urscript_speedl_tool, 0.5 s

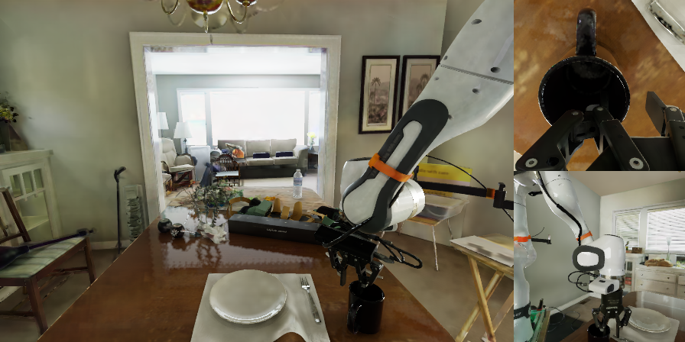R 251 431 574, 0 100 0, -69 0 73, 44. Camera 514, 0 20 98, 100 1 0

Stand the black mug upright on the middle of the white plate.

speedl(in_tool([0.000, -0.001, -0.001, 0.00, 0.00, 0.00]), a=5)
rq_move(129)
